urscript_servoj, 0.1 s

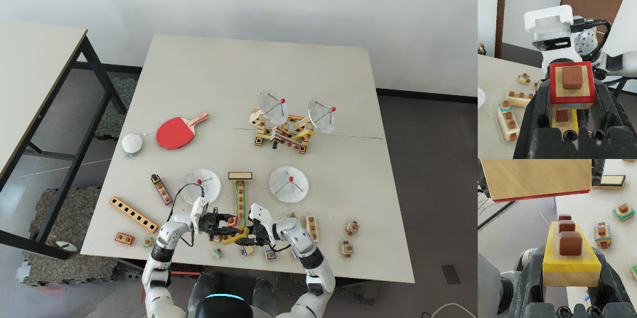R joints -51 -42 19 -9 51 69 58, 253 -11 180, -9 89 -45, 90 -12 -42, 31. L joints -41 33 -10 -1 -61 43 -59, 271 -4 252, -3 -99 16, -95 8 31, 31. Camera 65 -12 1050, 47 2 -88, 6 -100 1
servoj([-0.8905, -0.7388, 0.3385, -0.1499, 0.8930, 1.2053, 1.0145]) # right
rq_move(160) # right
servoj([-0.7169, 0.5756, -0.1690, -0.0233, -1.0577, 0.7504, -1.0364]) # left
rq_move(160) # left

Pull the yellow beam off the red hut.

servoj([-0.8965, -0.7391, 0.3374, -0.1342, 0.8916, 1.1934, 1.0274]) # right
rq_move(255) # right
servoj([-0.7228, 0.5796, -0.1679, -0.0162, -1.0549, 0.7511, -1.0381]) # left
rq_move(255) # left
